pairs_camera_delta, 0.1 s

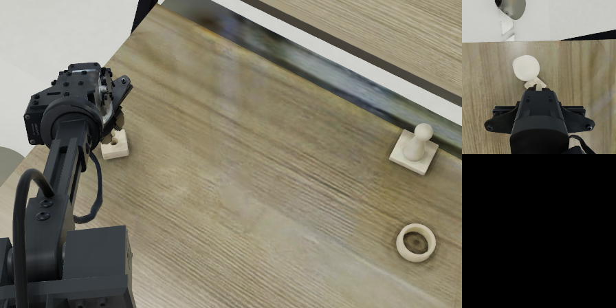R -138 -30 778, -2 16 99, 57 -81 15, 8. Camera 748, 0 -45 -89

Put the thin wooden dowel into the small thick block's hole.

position x=+0 y=+2 z=+1 rotation rx=-0.3 ry=+0.0 rz=+0.0 grip=-8
